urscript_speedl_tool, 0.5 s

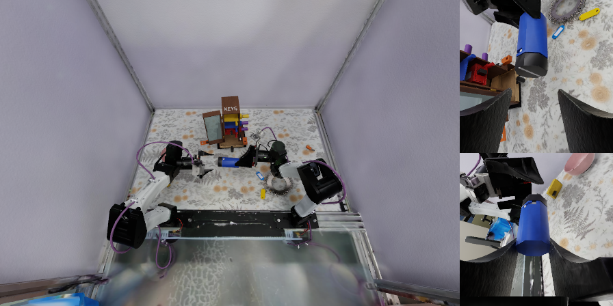R 23 779 410, -100 -2 6, 2 79 61, 46. L -104 782 411, 95 27 13, -5 57 -82, 69. Camera 957, -2 86 51, 100 2 0

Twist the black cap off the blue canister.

speedl(in_tool([0.000, -0.001, 0.000, 0.00, 0.00, 0.00]), a=5) # right
rq_move(255) # right
speedl(in_tool([0.000, 0.000, 0.000, 0.00, 0.00, 0.00]), a=5) # left
rq_move(56) # left
